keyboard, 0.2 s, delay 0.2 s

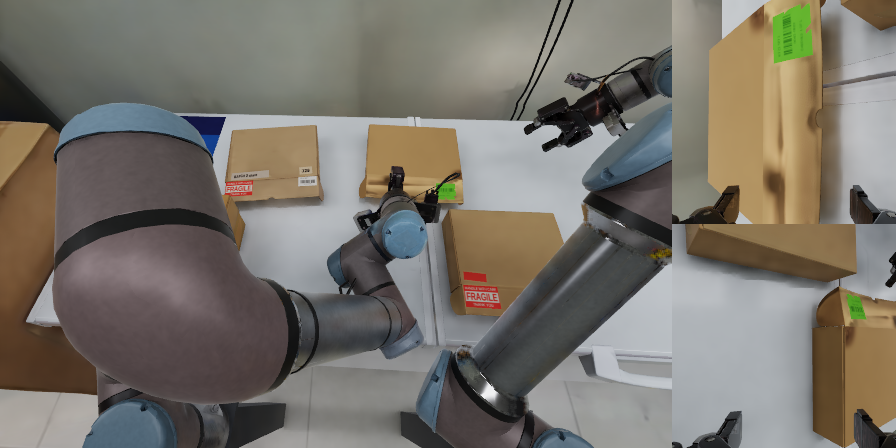R 509 601 595, -59 80 6, -80 -59 8, 88. L 133 659 473, 8 64 76, -7 77 -64, 88. Camera 750, -2 87 50, 100 2 0

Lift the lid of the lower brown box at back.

L> d2 r1 w16
